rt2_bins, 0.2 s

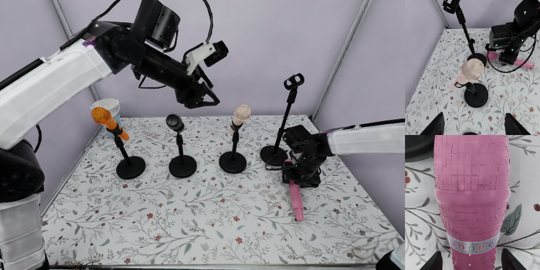R 304 -302 21, 18 -5 -98, -18 -98 1, 60. L 334 -2 363, 31 -76 -57, -95 -23 -20, 61. Camera -91 9 579, 77 2 -64, 2 -100 -1

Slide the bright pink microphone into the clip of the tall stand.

0 128 128 128 128 128 128 109 128 128 128 128 128 128 90
